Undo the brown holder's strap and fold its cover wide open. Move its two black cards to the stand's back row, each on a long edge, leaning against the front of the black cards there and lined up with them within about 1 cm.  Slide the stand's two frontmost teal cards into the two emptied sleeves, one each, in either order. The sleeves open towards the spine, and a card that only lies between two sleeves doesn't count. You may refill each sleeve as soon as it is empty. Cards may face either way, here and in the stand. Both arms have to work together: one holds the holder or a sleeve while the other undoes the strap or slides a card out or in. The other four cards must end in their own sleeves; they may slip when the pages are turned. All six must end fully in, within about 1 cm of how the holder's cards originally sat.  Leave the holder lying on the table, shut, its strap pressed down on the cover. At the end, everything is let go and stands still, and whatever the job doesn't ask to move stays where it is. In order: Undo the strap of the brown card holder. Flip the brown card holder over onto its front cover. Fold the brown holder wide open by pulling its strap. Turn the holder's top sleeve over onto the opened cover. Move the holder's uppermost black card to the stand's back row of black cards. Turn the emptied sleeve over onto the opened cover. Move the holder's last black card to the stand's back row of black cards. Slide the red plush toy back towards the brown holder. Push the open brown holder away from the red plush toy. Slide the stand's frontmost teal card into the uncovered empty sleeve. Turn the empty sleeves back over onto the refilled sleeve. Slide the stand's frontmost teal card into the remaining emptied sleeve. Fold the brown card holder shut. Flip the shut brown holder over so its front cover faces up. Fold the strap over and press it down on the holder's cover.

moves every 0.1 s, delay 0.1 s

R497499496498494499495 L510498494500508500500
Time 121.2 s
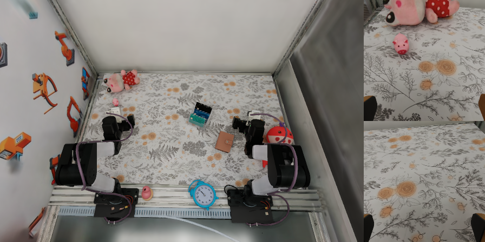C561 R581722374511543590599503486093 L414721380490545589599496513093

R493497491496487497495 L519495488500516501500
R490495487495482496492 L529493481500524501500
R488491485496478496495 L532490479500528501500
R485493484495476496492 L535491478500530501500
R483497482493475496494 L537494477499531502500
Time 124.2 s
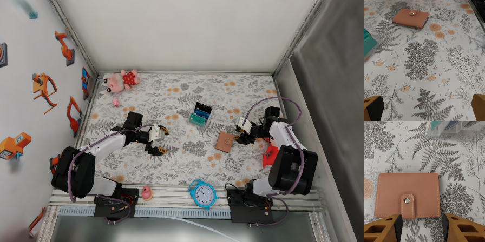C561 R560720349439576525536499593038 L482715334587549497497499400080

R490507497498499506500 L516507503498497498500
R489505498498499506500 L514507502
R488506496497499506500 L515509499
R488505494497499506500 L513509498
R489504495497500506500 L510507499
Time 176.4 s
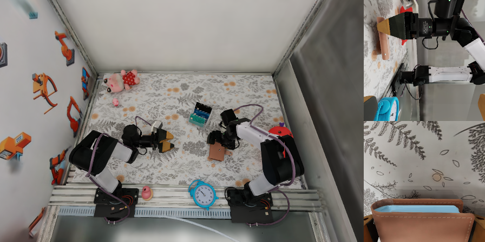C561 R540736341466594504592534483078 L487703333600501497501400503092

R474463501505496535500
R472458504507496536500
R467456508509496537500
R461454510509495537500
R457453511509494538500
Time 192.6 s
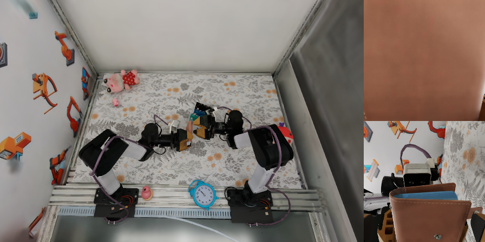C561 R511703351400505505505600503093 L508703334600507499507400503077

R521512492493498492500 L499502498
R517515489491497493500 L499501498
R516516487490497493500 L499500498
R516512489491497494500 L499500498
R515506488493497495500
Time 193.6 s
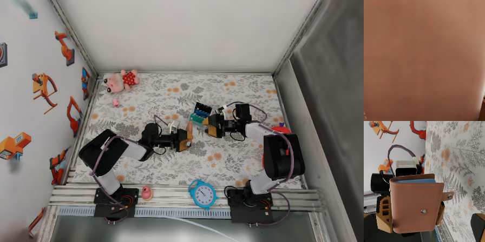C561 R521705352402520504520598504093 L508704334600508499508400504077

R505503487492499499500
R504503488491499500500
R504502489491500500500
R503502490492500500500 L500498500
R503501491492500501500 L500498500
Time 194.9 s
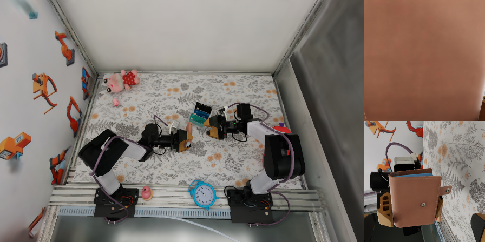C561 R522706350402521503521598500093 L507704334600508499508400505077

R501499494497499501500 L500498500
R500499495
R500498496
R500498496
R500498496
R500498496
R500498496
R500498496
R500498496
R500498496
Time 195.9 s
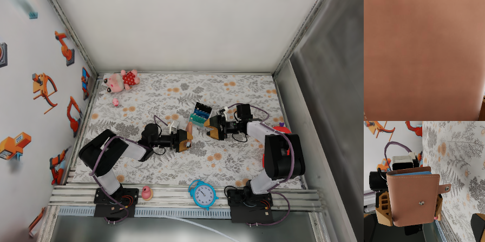C561 R522707349402522503522598498093 L507704334600508499508400505077

R500498497
R500499498
hold
hold
R511500499499500494495 L498504497501500508500
R522500499499500488495 L497510495500500516500
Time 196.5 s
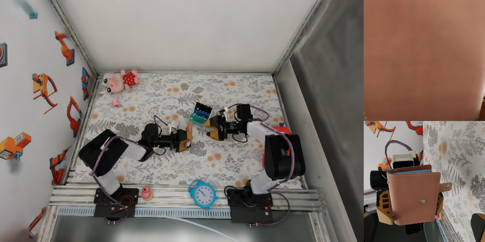C561 R523706348402521502521598498091 L507704334600508499508400504077

R530501500500500482492 L495516493500500524500
R533509496498499477492 L496526495498499530500
R534517489494498474492 L496535495496499534500
R535520488492498473492 L493541494495499536500
R537520489492498473492 L489543492495499537500
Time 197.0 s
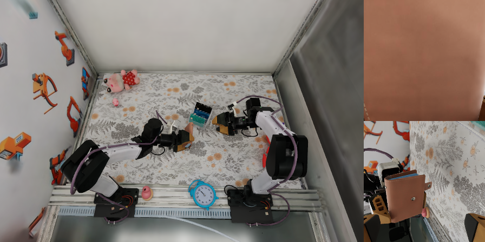C561 R535702351409541507541591503078 L507704331595532499532405499077

R537519490492498473492 L487540490496499537500
R540523485493498477492 L486535489497499536500
R543527481493498481492 L485531490497499535500
R534525481493497487492 L485524493498499528500
R533526479493497489492 L487522496498499528500
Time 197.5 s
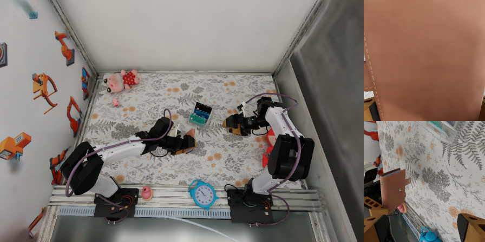C561 R550705349421560508560580500064 L506712328578562498562422499077

R534527476493496490492 L489522497497499530500
R529526478492497491492 L492520498497499526500
R530527475491496491492 L491523498497499528500
R532529473491496491492 L488526496496498532500
R527526475490496493492 L489524496496499528500
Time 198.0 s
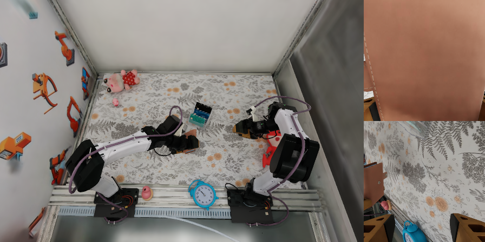C561 R562710345426567509567574502049 L508714328562578500578438499077

R530528474490496493492 L488522496496499529500
R531528473490495493492 L485523496496498532500
R526525474490496494492 L486522496496498529500
R528525472490496494492 L484521495496498530500
R530526471490496494492 L480522494496497533500
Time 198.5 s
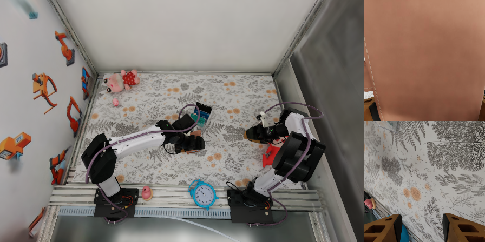C561 R574715340432573510573568502035 L511716328544590500590456497077

R525524473489496495492 L481520496496497529500
R514519476489496497492 L483527494496497526500
R502514480489495499492 L483533493496496523500
R497512482489496500492 L489532495496496520500
R496511483489496501492 L496527495497497516500
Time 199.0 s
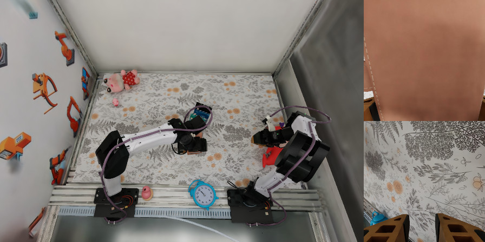C561 R581718337436576510577564502021 L513722328528596500596472497077

R496510484489497501492 L502521497497497514500
R496510484489497501495 L506518497498497514500
R496510484489497502500 L508522497498497516500
R496510484489498502500 L507527496497497518500
R496510484489498502500 L504532495497497519500
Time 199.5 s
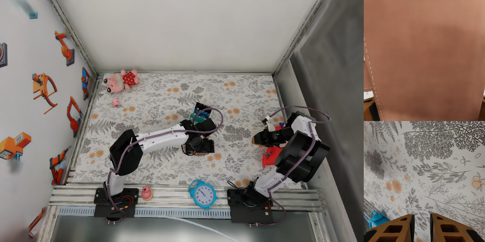C561 R581719337436576510577564502014 L523725328525597500597475497077

R496510484489498502500 L500534495497497520500
R495510484489498502500 L492530495497497519500
R495510484489498502500 L488528495497497519500
R495510484489498502500 L485526495498497518500
R496510485489498502500 L484526496498497518500
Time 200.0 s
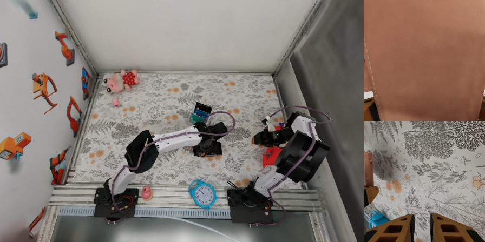C561 R581719337436576509577564502014 L530732328520598500598480498077

R496509485489498501500 L483526495498497518500
R496508486490498501500 L482525495498498517500
R497506488491498501500 L481524495498498517500
R497506488492498501500 L480524494498498517500
R497506489492498501500 L479522495498498516500
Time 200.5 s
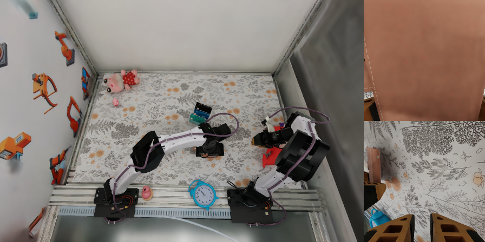C561 R581720336436576507577564501014 L532735328516599500599484498077

R497506489492499501500 L478522494498498516500
R497506489492499501500 L477522495498498515500
R497506489492499501500 L477521495498498515500
R497506489492498501500 L478520495499498515500
R497506489492499501500 L478520495499498515500
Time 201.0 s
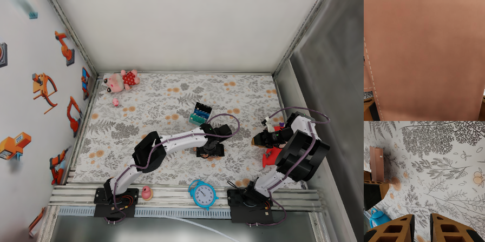C561 R581720336436576506577564500014 L532736328515599499599485498077

R497505491493499501500 L478520495498498514500
R498504492494499501500 L478519495498498514500
R498503493495499501500 L478519495498498514500
R498503493495499501500 L478519495498498514500
R498503493495499501500 L478519495498498514500
R498503493495499501500 L478519495498498514500
R498503493495499501500 L478518495498498514500
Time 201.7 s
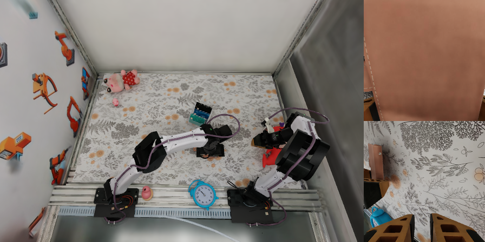C561 R581720335435576504576565499014 L532737328514599501599486498077

R498503494496499501500 L478517495497498512500
R498502496497499500500 L478513493496498511500
R499501498 L479510493496498510500
L479511492495499510500
L479510492495499510500
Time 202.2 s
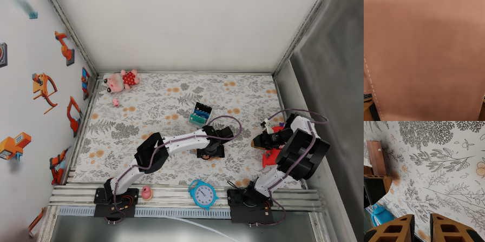C561 R580721333435576502576565498014 L532738328511599502599489499077

L479510492495499510500
L480510492496500510500
L480510493496500509500
L480510493496499509500
L480510493496499510500
L480510493495499510500
L480510493496499509500
L500500500500500500500
hold
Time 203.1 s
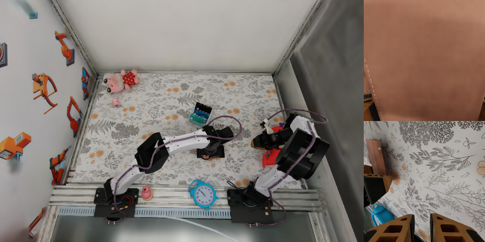C561 R580721333435576501576565498014 L532739328511599502599489499077

hold
L498501500
hold
L499500500
L500500499
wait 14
L495502498499500502500
L491504497498500503500
L489505496498500505500
L486507494497500506500
L484508494497500507500
L481509493496500508500
L479510492496500509500
L478510491496500509500
L478510492496500509500
L479510492496500509500
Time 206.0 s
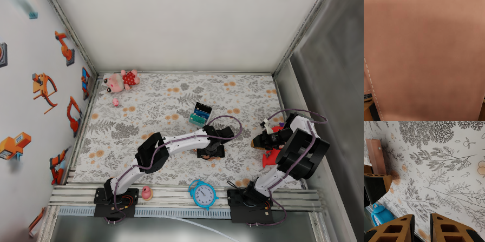C561 R580721333435576501576565498014 L532739328510599502599490499077

L481510493496500508500
L482510493496500508500
L482510493496500508500
L482510493496500508500
L482510493496500507500
L482509493496500508500
L483509493497500507500
L483509493497500507500
L483509493496500507500
L483509493496500507500
L483509493496500507500
L500500500500500500500
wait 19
L500501500499500503500
L500501500498500506500
L500502500497500508500
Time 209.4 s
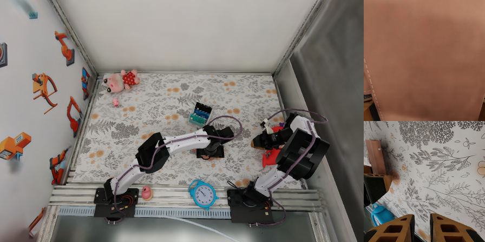C561 R580721333435576501576565498014 L532739328507600500600493499077

L500502500498500509500
L499501500499500506500
L499500500500500503500
hold
hold
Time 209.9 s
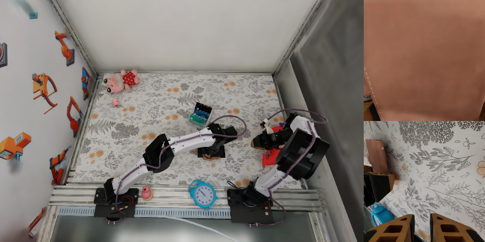C561 R580721333435576501576565498014 L532740328500600498600500499077

L500500500501500501514
hold
L501499500501500500512
L504500501
L505500501
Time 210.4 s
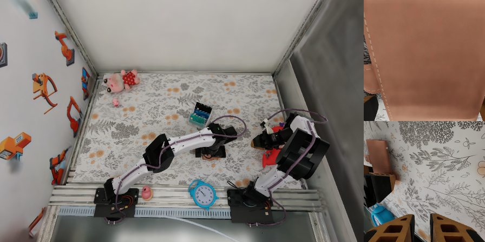C561 R580721333435576501576565498014 L530740328498600498600502499092

L506500501
L506500501
L506500501
L506500501
L506500501
L506500501
L506500501
L505500501
L505500502
L505500502
L505500502
L505500501
L505500501
L505500501
L505500502
L505500502
L501490501
L498480500
L498470500
L498460499
L500451500501500497500
L500449500502500497500
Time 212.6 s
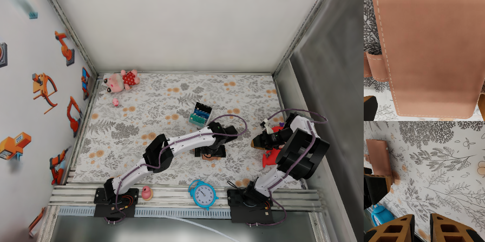C561 R580721333435576501576565498014 L530734328497600498600503499092

L495462501504506495500
L490477501506512494500
L489484502509517491500
L501477509513520483500
L511471515516522477496
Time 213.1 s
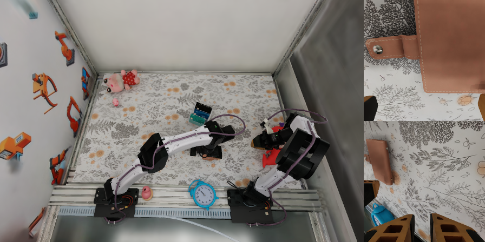C561 R580721333435576501576565498014 L522732325494600498599506489092

L515471518517523475500
L515474519517524476495
L515476520517524476500
L515476520518523477500
L514474519518523477500
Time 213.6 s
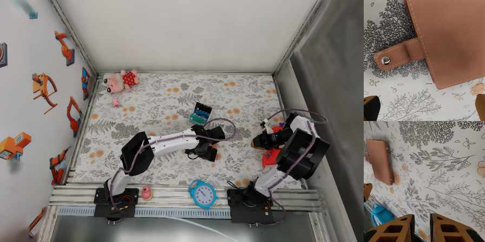C561 R580721333435576501576565498014 L519731326510599507593493464087

L515472518518524476500
L515471518518524476500
L516470517517524475495
L517470515517525475495
L518469513517525475495
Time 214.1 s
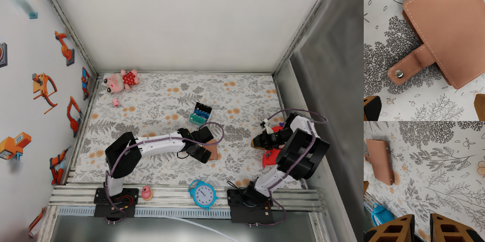C561 R580721333435576501576565498014 L515731329526595514580487441083

L518468513517526475500
L518467512517526474500
L518466512517526474500
L517466511517526474500
L518464510518527474500
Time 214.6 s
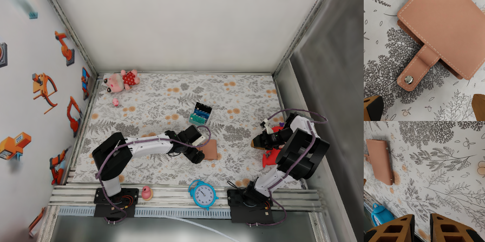C561 R580721333435576501576565498014 L512732330543589514560483422080

L517464509518527474495
L516463509518527473495
L516462508519528473495
L515462508519528473500
L517461506517522477500
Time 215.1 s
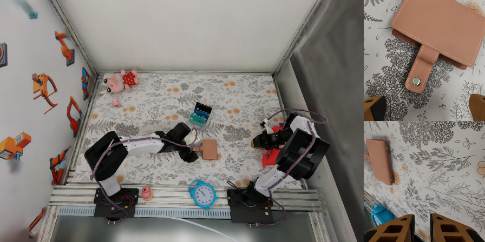C561 R580721333435576501576565498014 L509733332558581508536483408074

L516461505517522477500
L514461504518523476500
L509463505519525475500
L507464505520526475500
L511463503518521478500
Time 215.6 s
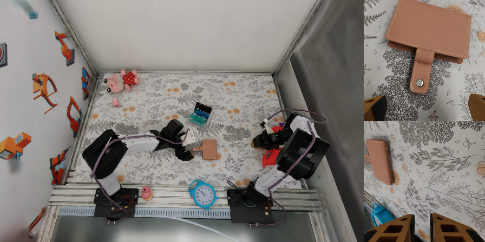C561 R580721333435576501576565498014 L508731334570572501515487402074

L514465501515516481500
L514468499512512484500
L513471500510509486500
L511472501509507487500
L510473502509506487500
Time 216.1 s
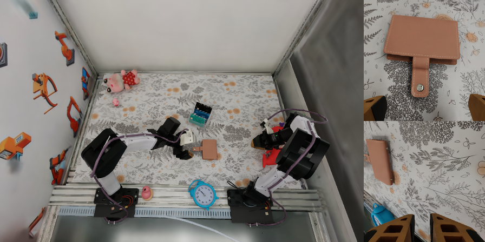C561 R580721333435576501576565498014 L509729333574567497505491401074

L510473502509505488500
L510473502508505488500
L509474502508505488500
L509474502508505488500
L510474502508505488500
L509474502508505488500
L509474502508505488500
L509474502508505488500
L509474502508505489500
L509474503508505489500
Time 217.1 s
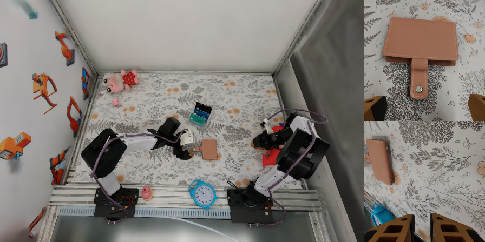C561 R580721333435576501576565498014 L509729333575566496503491400074

L509475503508504489500
L509475504508503490500
L508476504508503490500
L508476504508503490500
L508476503508503490500
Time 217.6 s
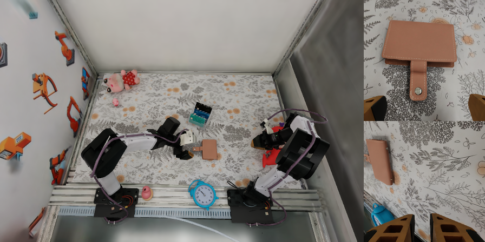C561 R580721333435576501576565498014 L509728333576565496502492400074

L508476503507503491500
L508476503507503491500
L508476503507503491500
L508476503507503491500
L508476503507503491500
L508476503507503491500
L507479503507502491500
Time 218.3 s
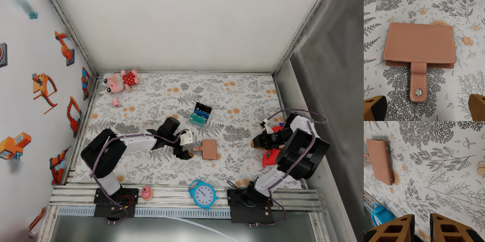C561 R580721333435576501576565498014 L510726333577563497501494400074

L505486503505502494500
L502494502502501497500
L501498501
L501499501
L501499502
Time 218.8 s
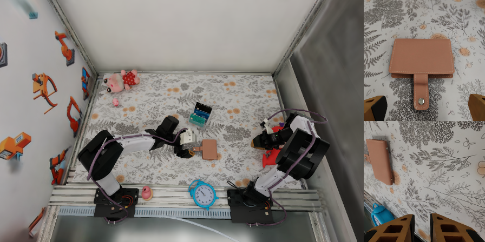C561 R580721333435576501576565498014 L511723333580559498499497400074

L501499502
L501499502
L501499502
L501499502
L501499502
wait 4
L505511502500501500495
L509521503500501500495
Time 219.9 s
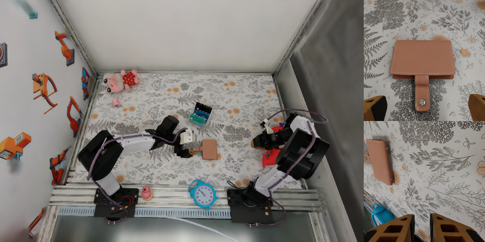C561 R580721333435576501576565498014 L511722334581559498499498400072

L509521503500501500492
L510525502499501501492
L511521502500501500492
L511522502500501500492
L510518501500501500492
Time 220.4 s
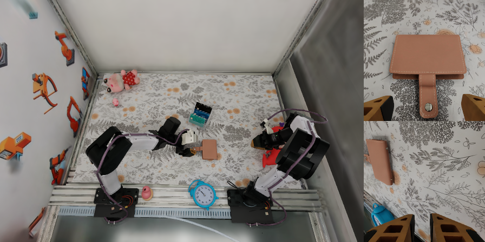C561 R580721333435576501576565498014 L513730336581559498499498400058

L510514500500501500492
L510512499500501500492
L509513498500501500492
L508514498499501501492
L508513499499500501493
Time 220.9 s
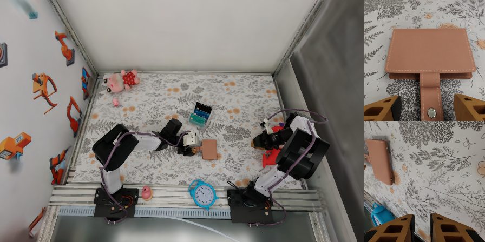C561 R580721333435576501576565498014 L515734336581558498498499400044

L508514498
L508512498
L507510499
L505508499
L504507500
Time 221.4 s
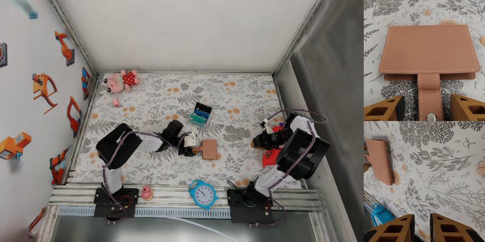C561 R580721333435576501576565498014 L516736336581558498498499400040

L504507499
L504507499
L504507499
L504507499
L504508499
L504508499
L503506499
L503504500
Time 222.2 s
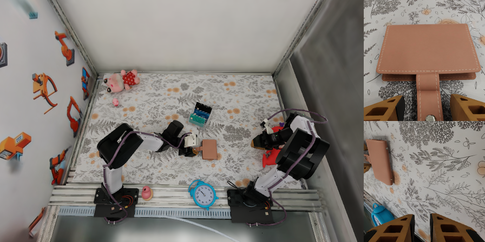C561 R580721333435576501576565498014 L516737335581558497497499400040

L503504501
L503504501
L503503501
L503504501
L503503501
L503503501
L503504501
L503503501
L503504500
L503503501499499501495
L503504501499499501495
L503504500499499501494
L503504501499499501494
L503504501499499501494
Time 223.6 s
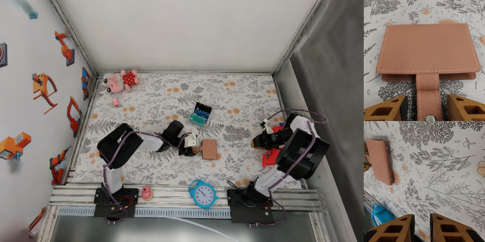C561 R580721333435576501576565498014 L516737335581558497497499400032

L503504500499499501494
L503504500499499501494
L503504500499499501494
L503504500499499501494
L503504501499499501494
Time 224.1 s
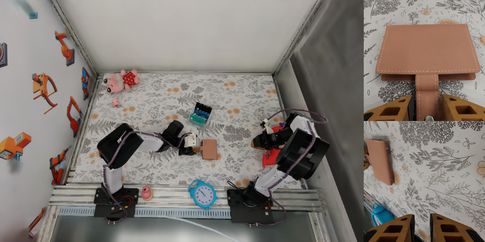C561 R580721333435576501576565498014 L516737335581558497497499400022

L502503501499499501494
L501503501499499501495
L501503501499499501495
L501503501499499501507
L501503501
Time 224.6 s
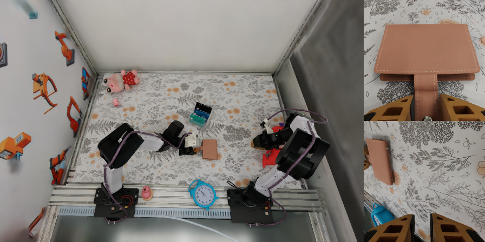C561 R580721333435576501576565498014 L517737335581558497497499400021

L501503501
L501503501
L500503500
L499502500
L499502499
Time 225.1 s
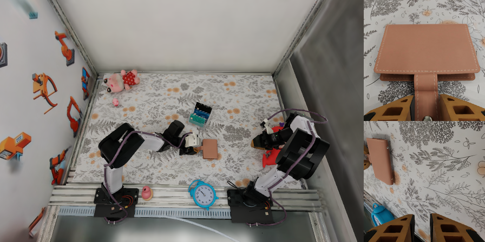C561 R580721333435576501576565498014 L517737336581558497497498400021

L499503499
L499503499
L499503499
L499503499
L499503499
L498503499
L499495496500498502500
L499487492500497503500
L501478492500498505500
L502470493499499505500
L507461496499500505500
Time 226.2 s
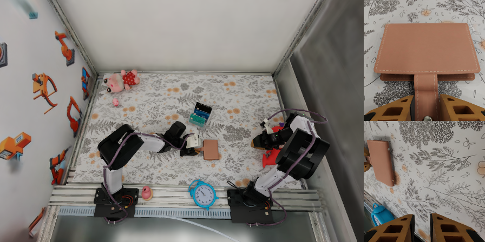C561 R580721333435576501576565498014 L519735334579561498499498400021

L510457499500500505500
L515458498500500506500
L517461497499499508500
L521466497499499509500
L524470496499499510500
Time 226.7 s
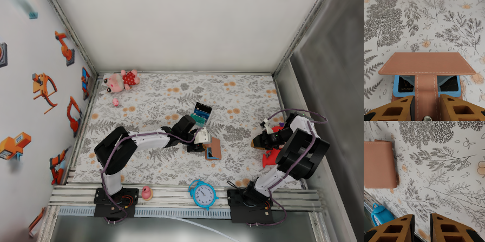C561 R580721333435576501576565498014 L529720334576565499498500400021

L527482497498498511500
L526496498497498512500
L513506498497498511500
L510509498497498511500
L509506499498498509500
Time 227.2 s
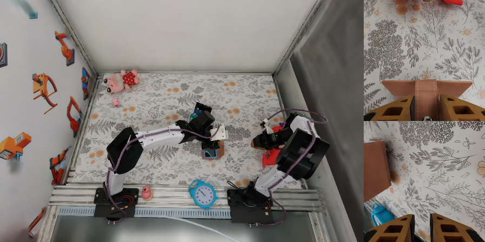C561 R580721333435576501576565498014 L541716333570571499499499400021

L515502500499499507500
L510501499499500505500
L507501500499499505500
L505502500499499504500
L505503500499499504500
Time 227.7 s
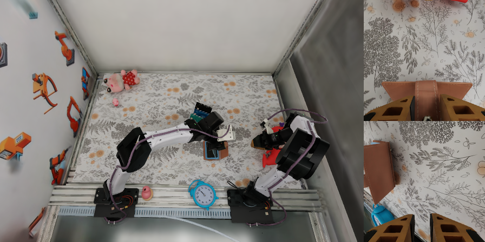C561 R580721333435576501576565498014 L548717333566575499500499400021

L504503500500500504500
L503503500499500504500
L503503500499500503500
L503503500499500503500
L501502500
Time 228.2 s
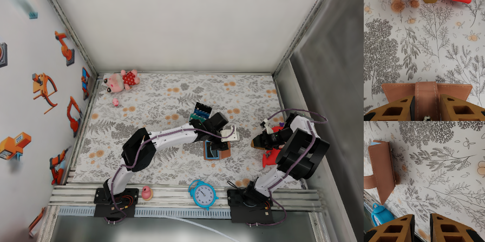C561 R580721333435576501576565498014 L551719333564576499500499400021

hold
L497499500
L496499500
L497499500
L497499500
